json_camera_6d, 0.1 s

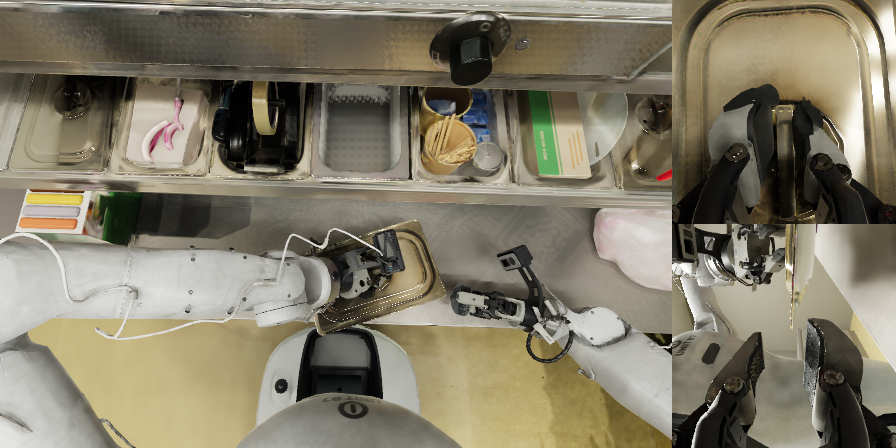R 237 143 641, -97 -24 4, -2 24 97, 27. L 95 91 654, 74 -2 67, 25 94 -25, 9. Camera 762, 0 -26 -97
{"right": {"position": [0.237, 0.143, 0.641], "rotation": [0.244, -0.939, 0.241, -0.022, 0.243, 0.970], "gripper": 0.027}, "left": {"position": [0.095, 0.091, 0.654], "rotation": [0.620, -0.349, -0.702, 0.246, 0.937, -0.249], "gripper": 0.009}}

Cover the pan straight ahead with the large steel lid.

{"right": {"position": [0.242, 0.145, 0.643], "rotation": [0.247, -0.937, 0.248, -0.015, 0.252, 0.968], "gripper": 0.028}, "left": {"position": [0.095, 0.091, 0.654], "rotation": [0.621, -0.349, -0.701, 0.245, 0.937, -0.249], "gripper": 0.000}}
